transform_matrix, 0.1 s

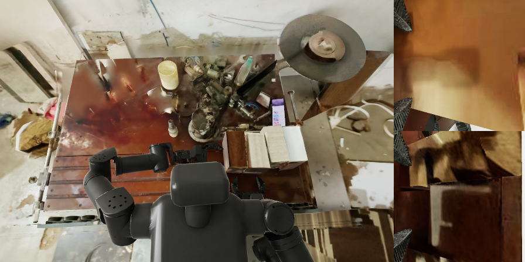R 202 -240 50, 93 -2 -37, -2 -100 0, 92. L 281 -156 49, 1 -96 -27, -100 -1 0, 95. Camera -10 -4 1156, 38 0 -93, -4 -100 -1
right matrix: 0.373 -0.018 0.928 0.202 -0.005 -1.000 -0.017 -0.240 0.928 0.002 -0.373 0.050; gripper: 0.092
left matrix: 0.004 -1.000 0.006 0.281 -0.275 -0.006 -0.962 -0.156 0.962 0.002 -0.275 0.049; gripper: 0.095

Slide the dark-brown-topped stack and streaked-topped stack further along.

right matrix: 0.365 0.008 0.931 0.202 0.004 -1.000 0.007 -0.239 0.931 0.001 -0.365 0.049
left matrix: 0.002 -1.000 -0.001 0.279 -0.263 0.000 -0.965 -0.163 0.965 0.002 -0.263 0.054
